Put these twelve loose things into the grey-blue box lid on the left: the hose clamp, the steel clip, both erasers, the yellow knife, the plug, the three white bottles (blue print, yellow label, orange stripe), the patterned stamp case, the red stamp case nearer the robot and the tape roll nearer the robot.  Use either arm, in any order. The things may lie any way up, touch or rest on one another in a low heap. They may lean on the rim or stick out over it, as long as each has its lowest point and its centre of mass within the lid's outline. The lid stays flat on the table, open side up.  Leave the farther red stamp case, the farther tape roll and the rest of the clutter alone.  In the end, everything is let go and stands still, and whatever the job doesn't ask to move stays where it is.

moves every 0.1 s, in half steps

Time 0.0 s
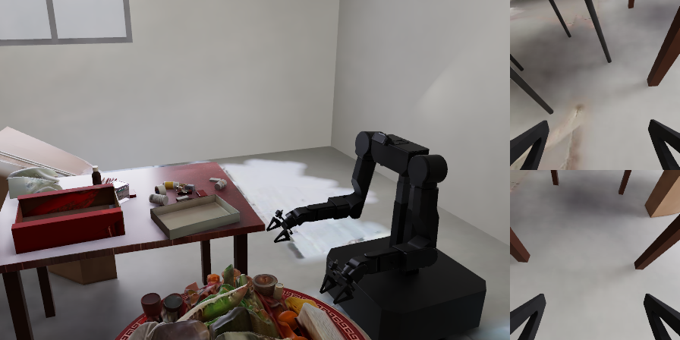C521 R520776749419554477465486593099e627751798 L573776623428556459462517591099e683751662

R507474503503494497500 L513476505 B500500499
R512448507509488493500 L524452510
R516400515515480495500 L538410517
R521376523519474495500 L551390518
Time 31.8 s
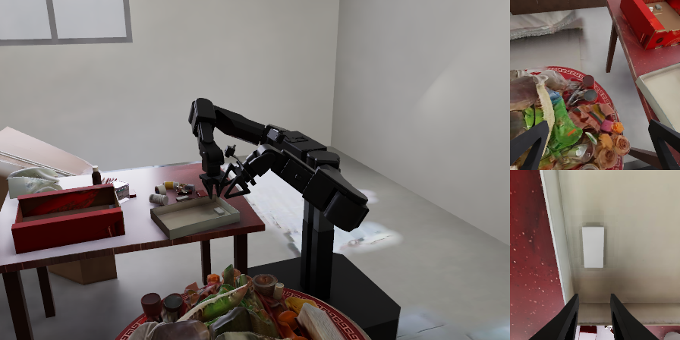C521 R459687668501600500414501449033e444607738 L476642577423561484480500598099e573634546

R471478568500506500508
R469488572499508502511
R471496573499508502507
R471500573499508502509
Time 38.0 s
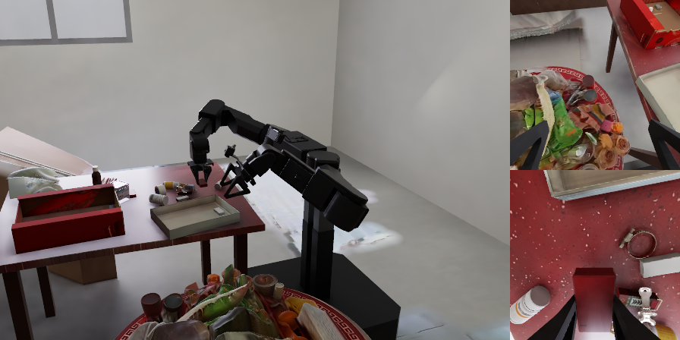C521 R443687703501600500408501462033e454615775 L476642577423561484480500598099e573634546

R508482432499488502490
R509486424499488502490e472466424
R509488424499490502490e475466421
R506490429501490503490
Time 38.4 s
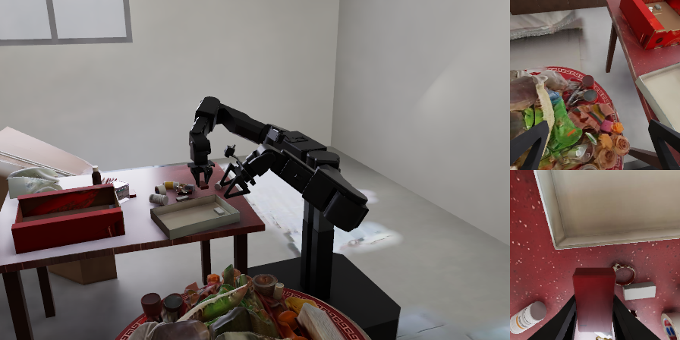C521 R445684689500600499411500455033e449610762 L476642577423561484480500598099e573634546

R508494430502490501490
R509498428500492500490
R509500424500490500490
R512512427501492498490
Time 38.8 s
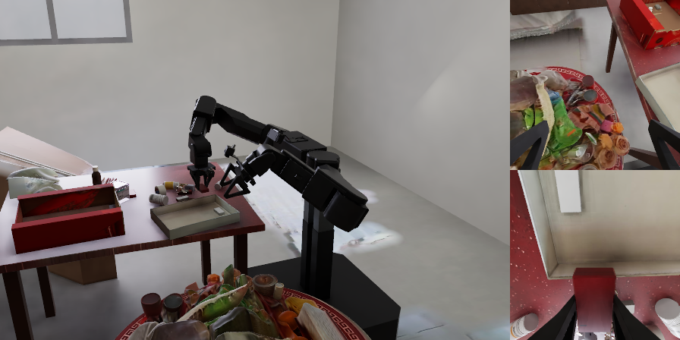C521 R446683678499600500413499450033e446607750 L476642577423561484480500598099e573634546

R512524427501494498490
R509520454e489500446
R505530470e489508461
R500540483
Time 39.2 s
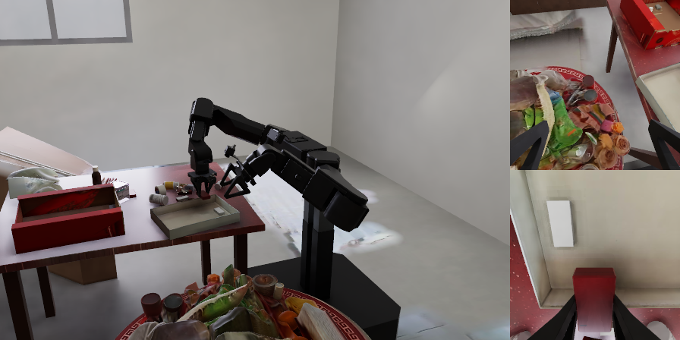C521 R448686667500600499414499448033e444608739 L476642577423561484480500598099e573634546

R500542483500498500490
R506546490
R503540497
R500534500
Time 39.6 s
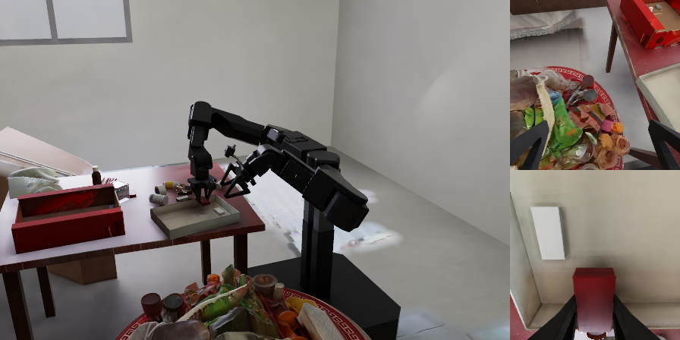C521 R448692666500600498415499448033e442611736 L476642577423561484480500598099e573634546

R503530499
R503526499
R503526497
R503528497
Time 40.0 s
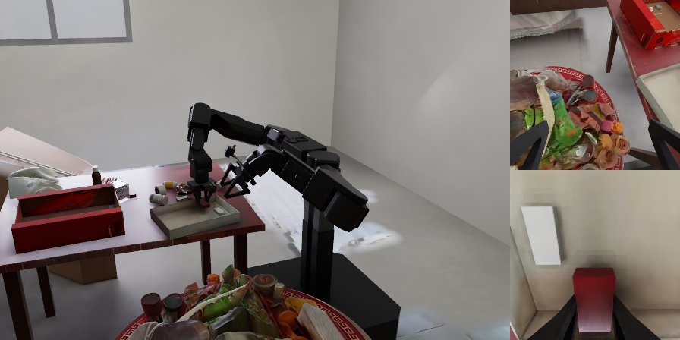C521 R448695665500600498415499448033e441613736 L476642577423561484480500598099e573634546

R505530498
R504524500e490526494
R504516500503498499519e491522496
R503510497501500498519
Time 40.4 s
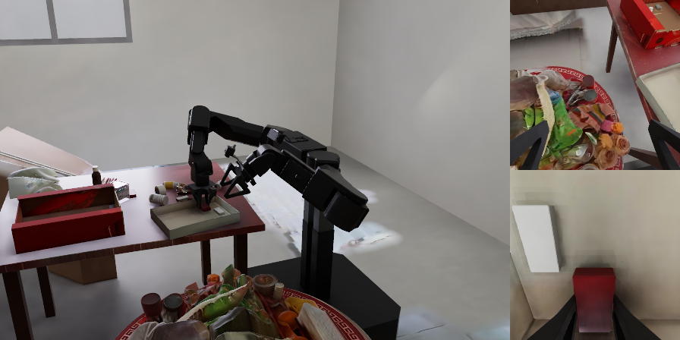C521 R448698666500600499415500448040e440616735 L476642577423561484480500598099e573634546

R501504496500500500518
R501504496501500498505
R501504496
R501504496
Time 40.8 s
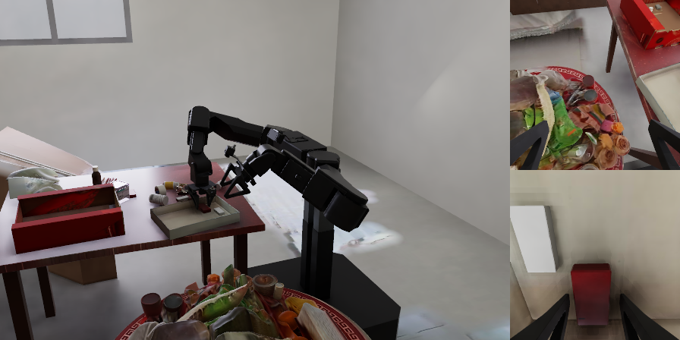C521 R448698666500600499414500448050e440616735 L476642577423561484480500598099e573634546

R503504497
R503500497
hold
hold
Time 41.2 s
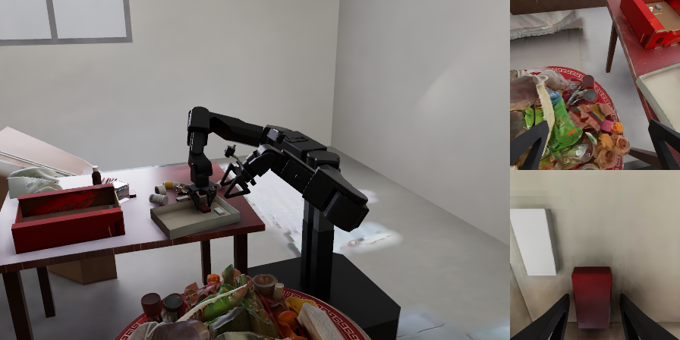C521 R448699665501600500415500448050e440616735 L476642577423561484480500598099e573634546

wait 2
R499480504
R495460507
R484440519
R469424531496502505500
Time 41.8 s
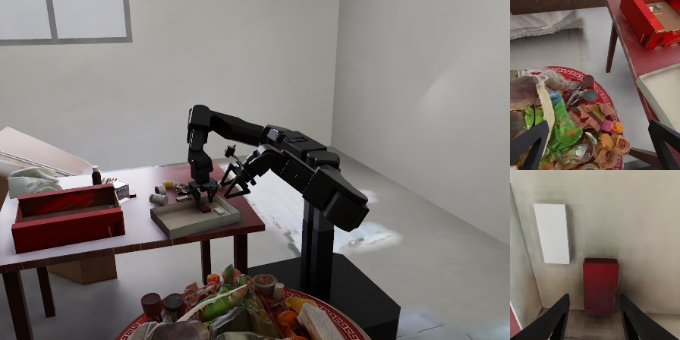C521 R449693667503600502416503445050e441614737 L476642577423561484480500598099e573634546

R456432547493504506500
R450448555496504505500
R451464562499504504496
R450468562497506503500
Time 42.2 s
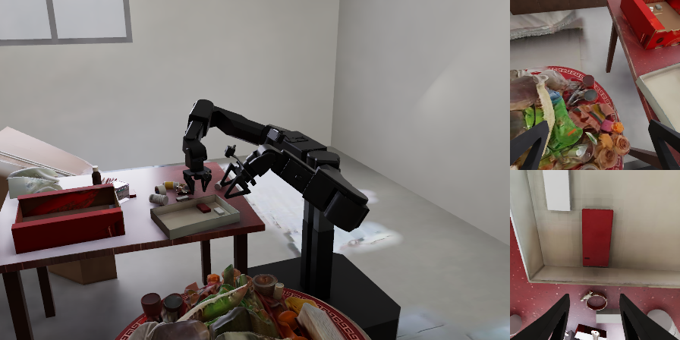C521 R442686676501600500417501444050e444611747 L476642577423561484480500598099e573634546

R450474566497506501493
R449480570499506502495e523488556
R448486572499504504493e522492554
R446486571500504504500
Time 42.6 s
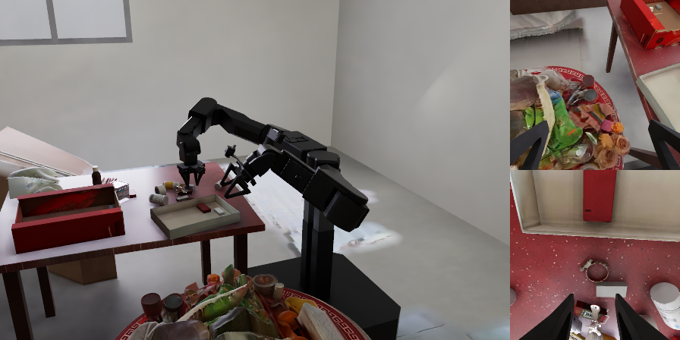C521 R434683689502600500418501443040e447611758 L476642577423561484480500598099e573634546

R449490570499506502500
R449492570
R452494567499504504500
R457498560
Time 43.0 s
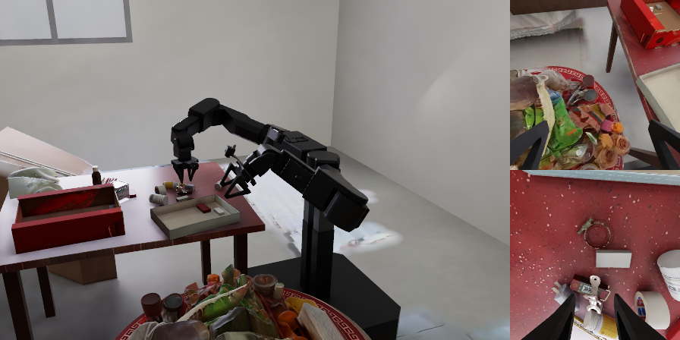C521 R425683701501600500418501442038e449613765 L476642577423561484480500598099e573634546

R466498547
R480498529
R486502525
R488506525
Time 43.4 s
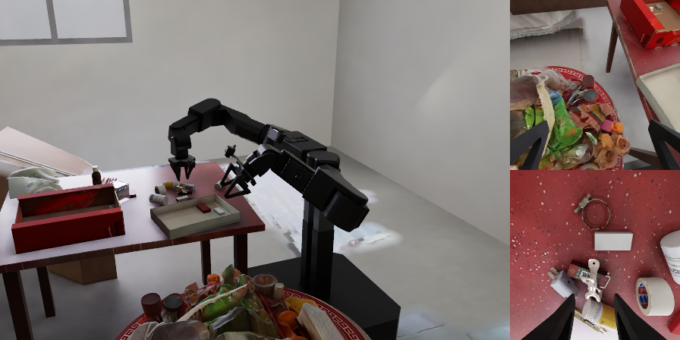C521 R422683705500600500418500443038e450613768 L476642577423561484480500598099e573634546

R484506528
R485504526
R487502521
R491506518
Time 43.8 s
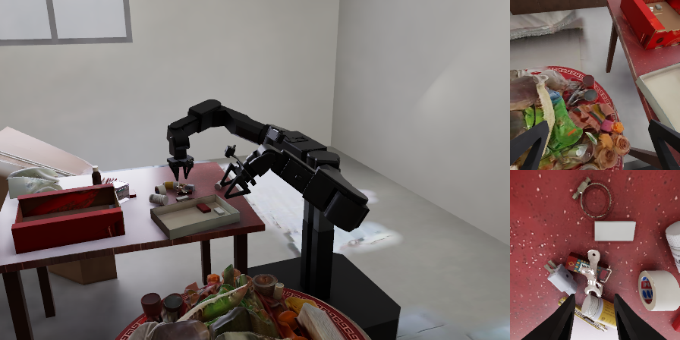C521 R420684708500600500418500443038e451615769 L476642577423561484480500598099e573634546

R493510517
R493514517
R494510515
R496504511
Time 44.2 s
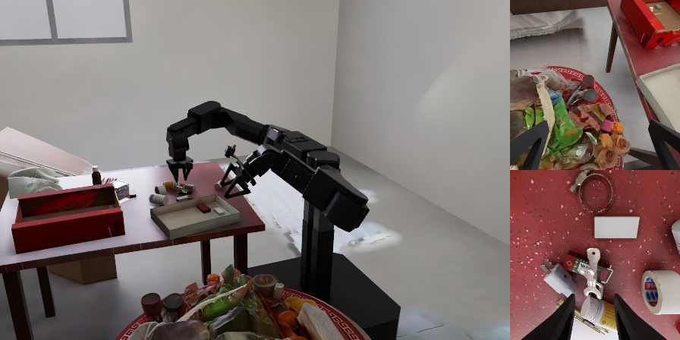C521 R419687709500600500418500443038e450617770 L476642577423561484480500598099e573634546

R498498510
R498498510
R498498510
R498498510
R500498506
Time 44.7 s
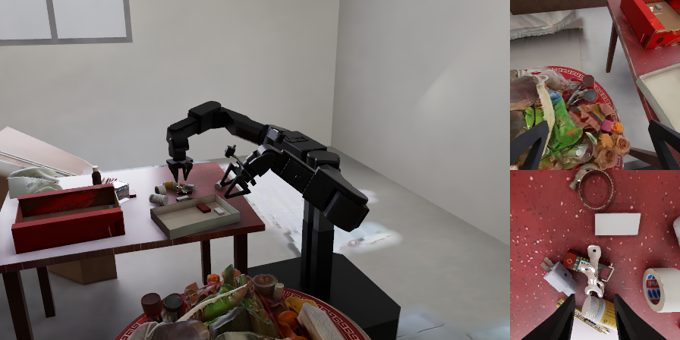C521 R419687710500600499417500444038e451617771 L476642577423561484480500598099e573634546

hold
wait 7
R500514500500504500500
R502530501500508500500
R509544499501506496500
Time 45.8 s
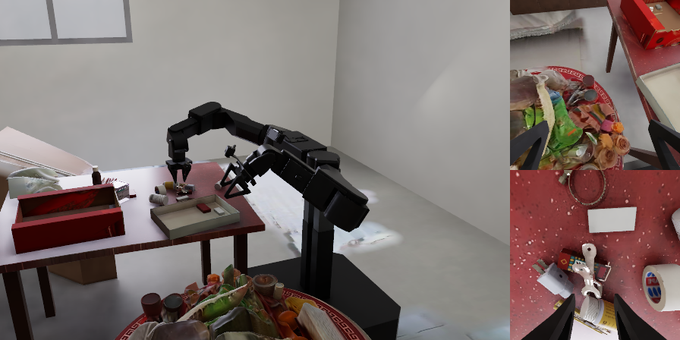C521 R417689711499600499415499448038e450619772 L476642577423561484480500598099e573634546

R513550501
R508536497
R507524494
R506512496
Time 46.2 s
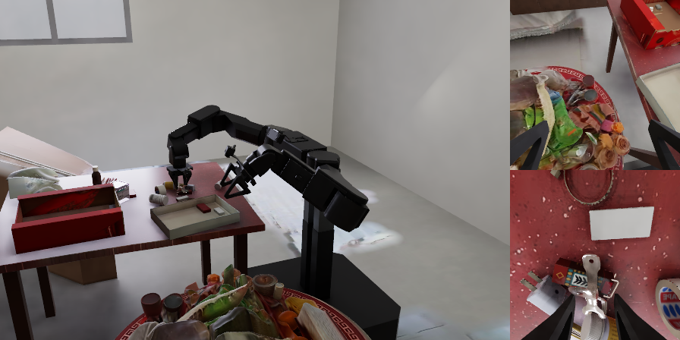C521 R418696711500600500415500448038e449622772 L476642577423561484480500598099e573634546

R508506497
R505502498
R505502498
R505502498
R505502498498498499461
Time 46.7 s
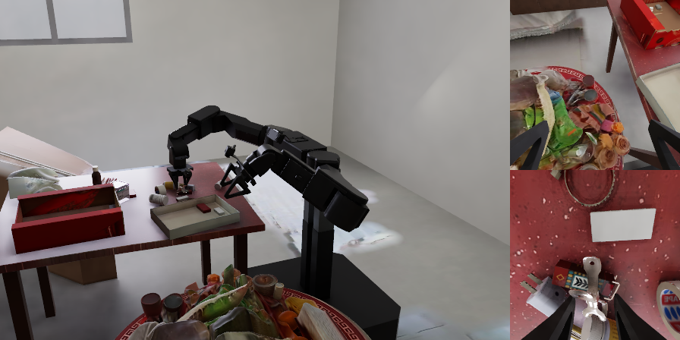C521 R418696711500600500415500448032e449622772 L476642577423561484480500598099e573634546

R505502498498498499461
R502502501501500498475
R502502501501500498484
R500502500500500500484
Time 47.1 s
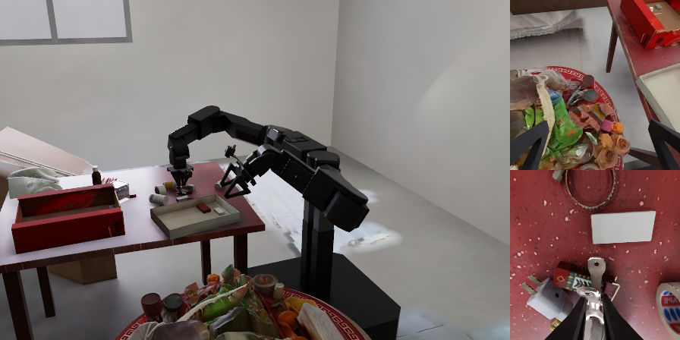C521 R418696711500600499415499448016e449623772 L476642577423561484480500598099e573634546

R500500500500500500484
R502480501
R502460501
R496434499
R489410496
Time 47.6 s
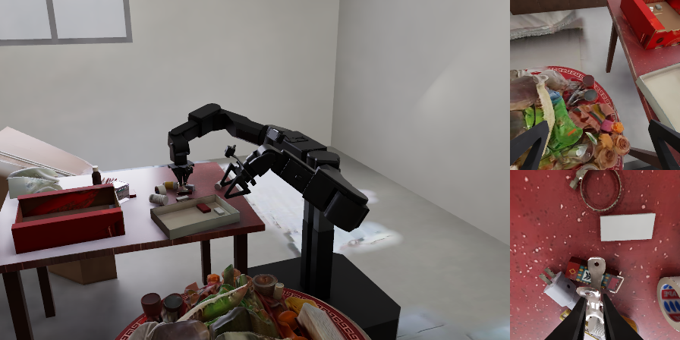C521 R420692711503600500415503448016e450620772 L476642577423561484480500598099e573634546

R488436497500500506490
R489470496
R495490496
R495492496
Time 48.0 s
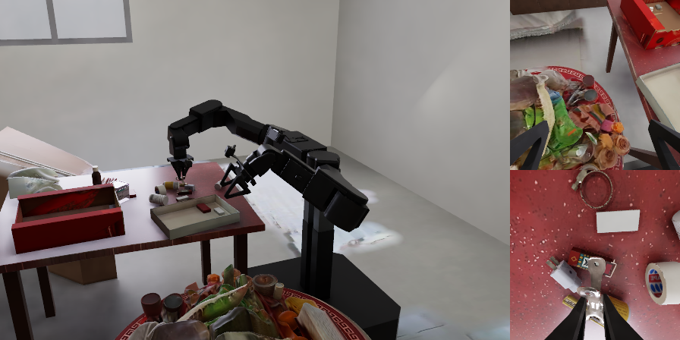C521 R419685711501600499415501448016e452616772 L476642577423561484480500598099e573634546

R495492496
R495492496
R495492496
R496492499
R496492499
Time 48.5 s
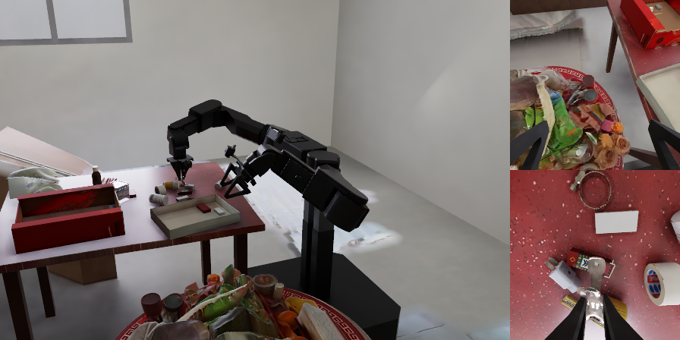C521 R419685711501600500415501448016e451616771 L476642577423561484480500598099e573634546

R498492499
R498494499
hold
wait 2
R499496480
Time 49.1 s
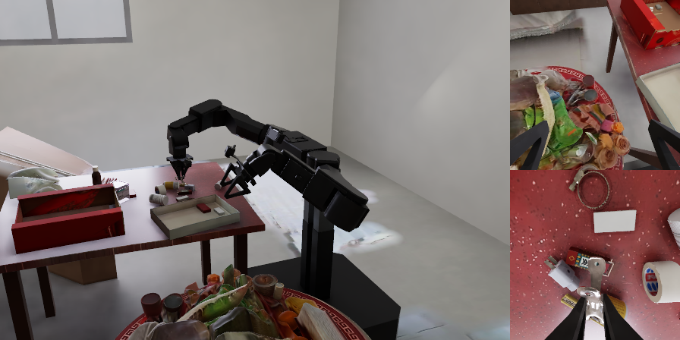C521 R419684710501600499415500448016e451615770 L476642577423561484480500598099e573634546

R496496462
R494494439
R495496431
R494498429
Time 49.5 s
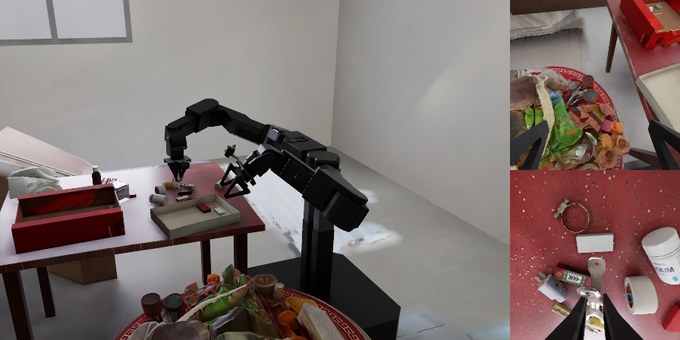C521 R418682699500600499415499447016e448613762 L476642577423561484480500598099e573634546

R495500431
R493500431
R493504431
R493506431
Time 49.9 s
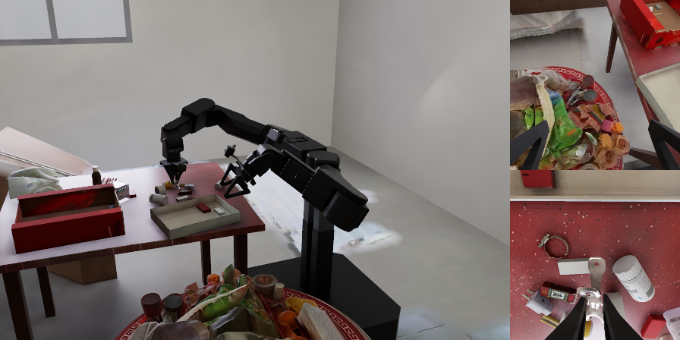C521 R416680685499600499415499447016e445610749 L476642577423561484480500598099e573634546

R495508431
R493506431
R493506431
R493508431
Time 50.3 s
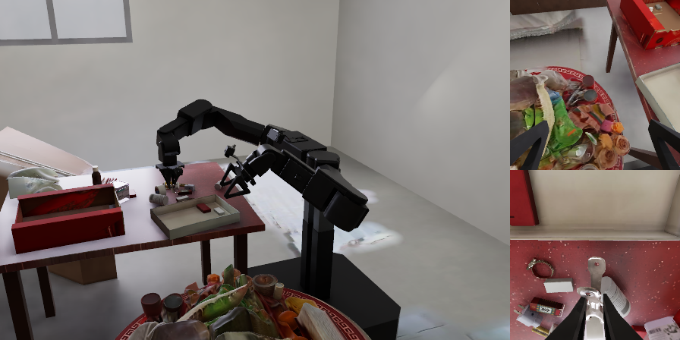C521 R415679671499600499415499447016e443609735 L476642577423561484480500598099e573634546

R493508431
R491508430
R491508430
R491510430
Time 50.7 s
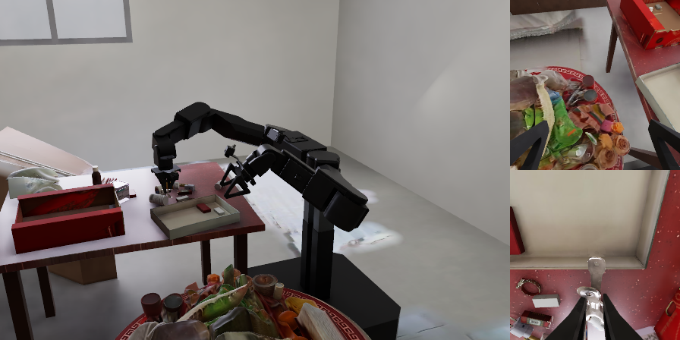C521 R414678657499600499415499447016e443610721 L476642577423561484480500598099e573634546

R493514431
R492524432
R492532432
R495528459
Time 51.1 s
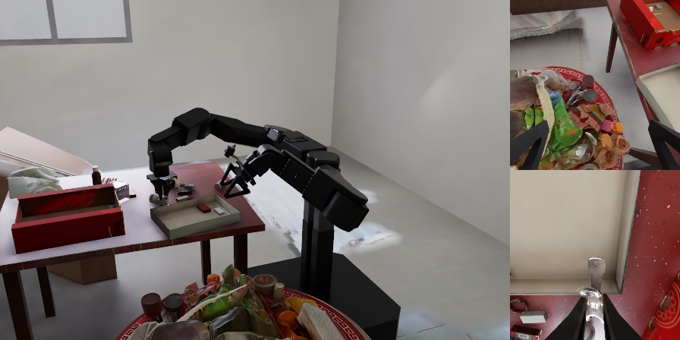C521 R412680645499600500415499447016e443613708 L476642577423561484480500598099e573634546

R497538475
R495542485
R495550485
R506548485
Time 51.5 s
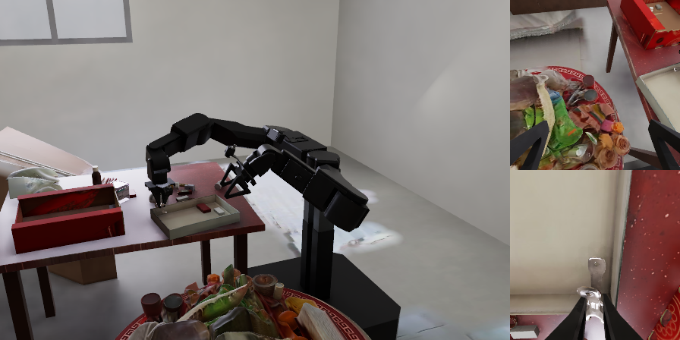C521 R411687641499600500415499448016e443618703 L476642577423561484480500598099e573634546

R507538492
R504532500
R504530501
R506528502
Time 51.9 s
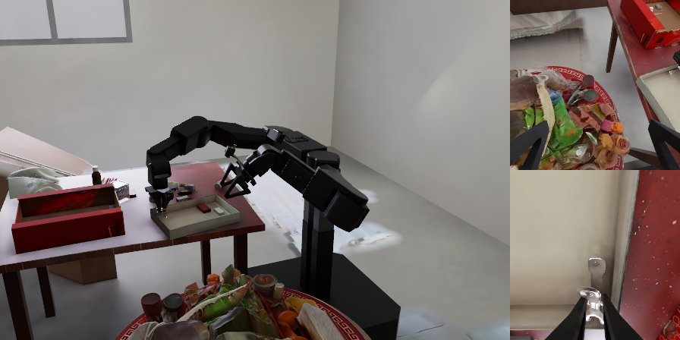C521 R412691640499600500415499447016e442620702 L476642577423561484480500598099e573634546

R504528501
R504528501
R506528502
R504524501
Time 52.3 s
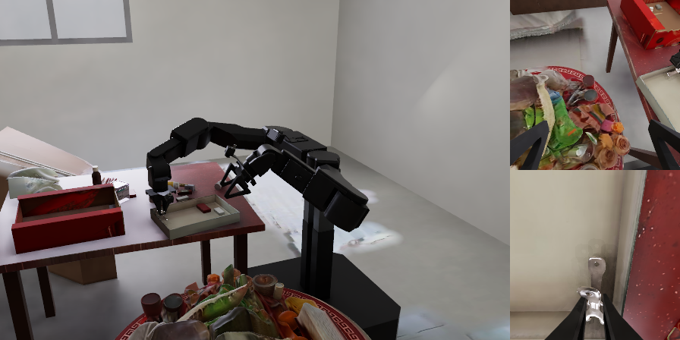C521 R412693640499600500415499447016e442622702 L476642577423561484480500598099e573634546

R506518502499500497514
R504514501499500497511
R506512502500500496510
R506514502
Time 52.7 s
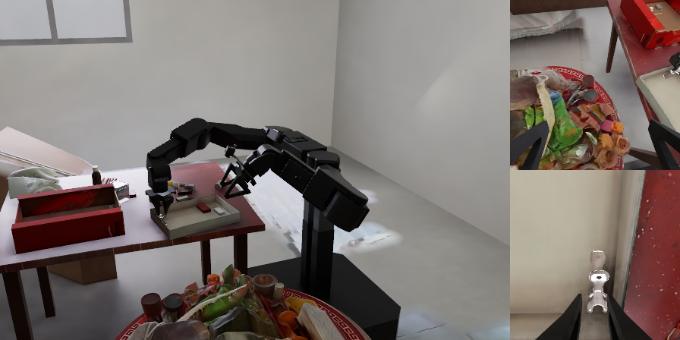C521 R411694640499600499415499448025e442622702 L476642577423561484480500598099e573634546

R506514502
R503510503
R502504501
hold
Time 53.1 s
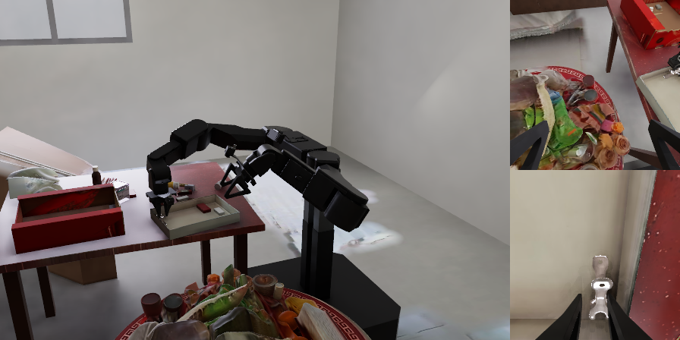C521 R412696639501600499415500447025e442623702 L476642577423561484480500598099e573634546

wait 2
R498482506500498500500
R496462511
R489446528499494502500
R477438547500490506500
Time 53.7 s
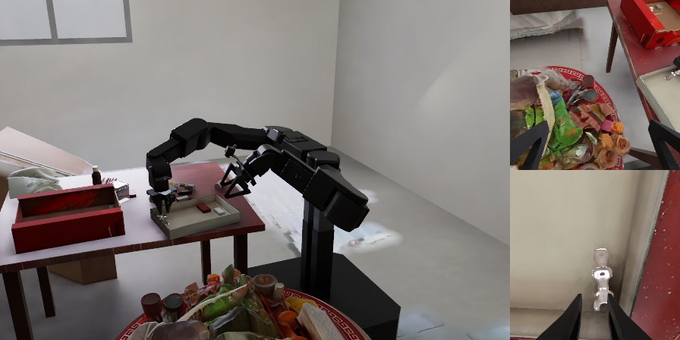C521 R413692643503600500417502444025e441622704 L476642577423561484480500598099e573634546

R469444561498488506509
R475458563499484504509
R479472563499482502515
R480474561499478502511
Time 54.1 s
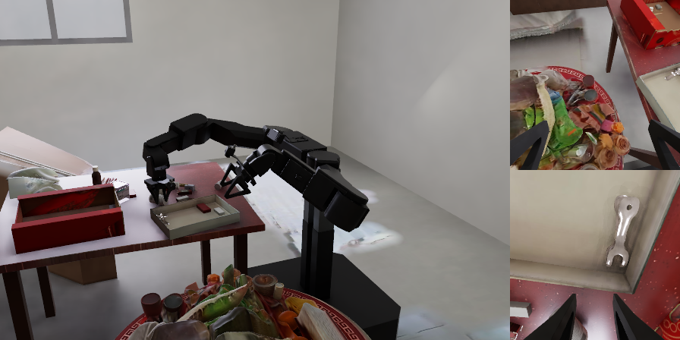C521 R408687656501600501426502433039e440619714 L476642577423561484480500598099e573634546

R480476561497476501517
R477484562497476501512
R479498563496474499512
R481506564497474497506
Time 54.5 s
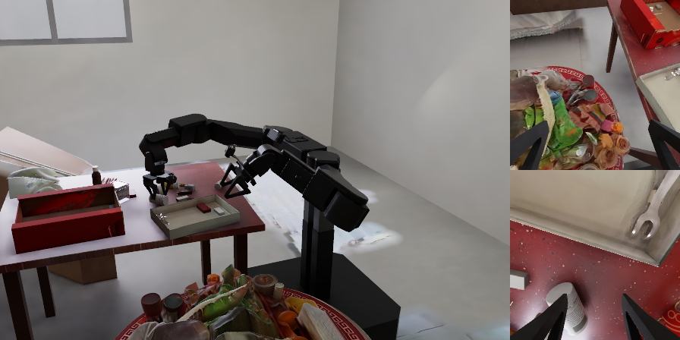C521 R404687666501600499436500423054e438621722 L476642577423561484480500598099e573634546

R485484565502466501500e517440539
R485464559500464506500e517442543
R497478551499470502500e518448537
R505496536504484500500
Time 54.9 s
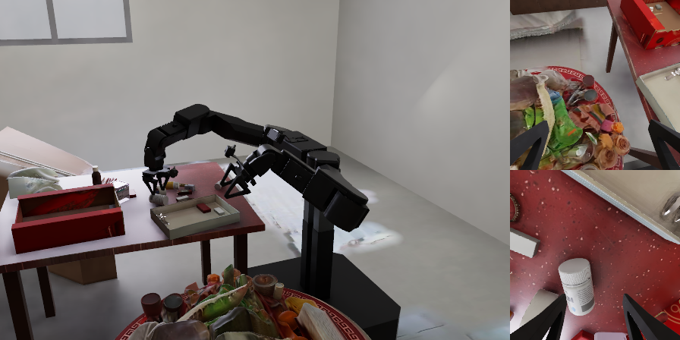C521 R401686676501600498452498412056e441612728 L476642577423561484480500598099e573634546

R500498526506490502500
R494496519501490503500
R494494526503492503500e512472509
R489490528502494505500e512474509
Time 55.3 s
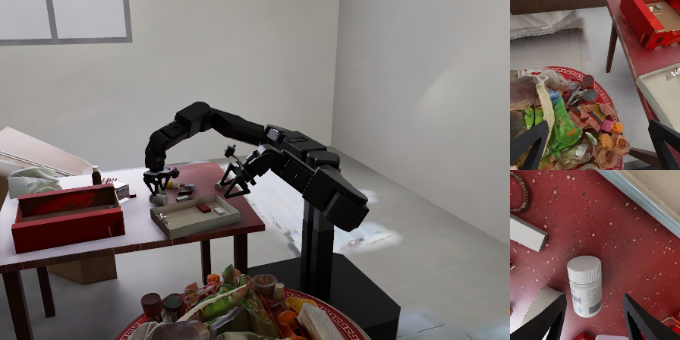C521 R400688680502600499458500409056e442610729 L476642577423561484480500598099e573634546

R493488523
R495494517
R493500517501496503500
R494504515
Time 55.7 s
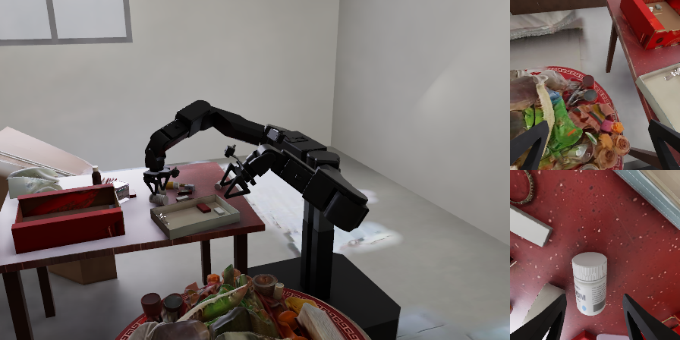C521 R400688682502600499460499408056e443609730 L476642577423561484480500598099e573634546

R497502514
R498496510
R499494508
R499496508
R499496508
R497494507
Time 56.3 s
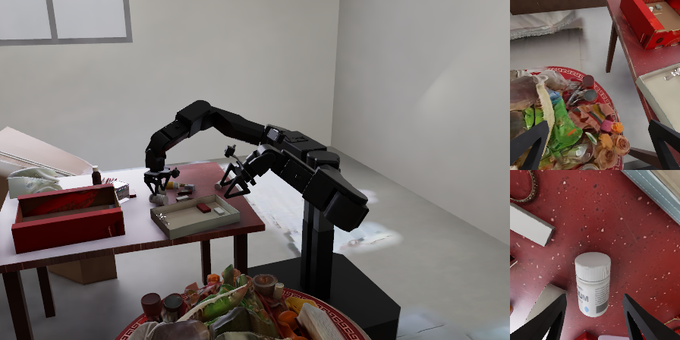C521 R400689683502600499460500408056e443609731 L476642577423561484480500598099e573634546

R498496506
R497494503
R497492501
R497492501
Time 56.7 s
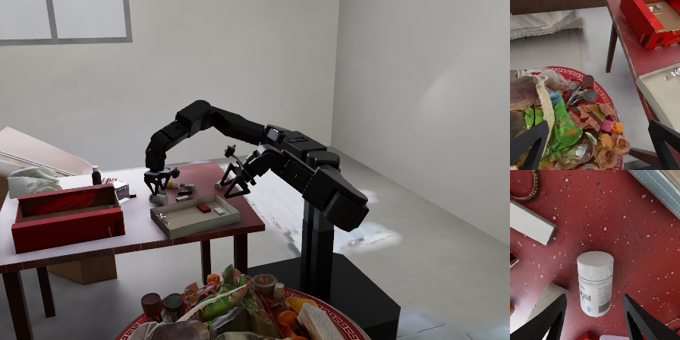C521 R400689683501600500460500408056e443609731 L476642577423561484480500598099e573634546

R497494501
hold
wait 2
R500516500502502501500
R497532501
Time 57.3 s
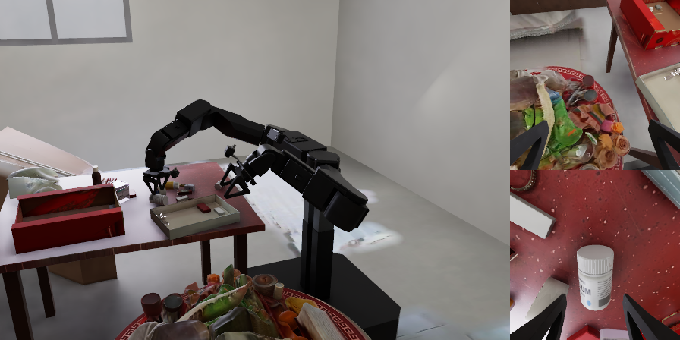C521 R398689684498600501460500408056e442609731 L476642577423561484480500598099e573634546

R503546497
R510560496498504493500
R510550496498504493500
R507534494496502494500
